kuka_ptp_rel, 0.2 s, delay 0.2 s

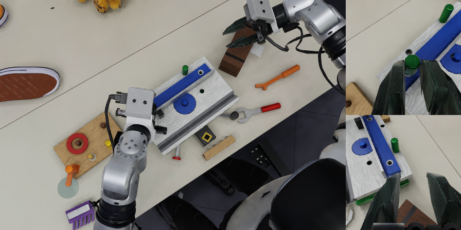R joints -69 -73 49 30 55 16 70, 359 -185 161, 37 76 -53, 90 -43 0, 29. L joints -63 53 -23 -12 -83 73 9, 346 60 145, 55 -55 -63, -71 -71 1, 15. Camera 164 128 771, 20 -15 -97, -59 -81 1

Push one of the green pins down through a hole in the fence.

R: GRIP(30.3)
L: PTP_REL {A1 1.03, A2 -0.03, A3 -0.58, A4 -0.25, A5 1.60, A6 -1.17, A7 -1.01}
L: GRIP(0.0)
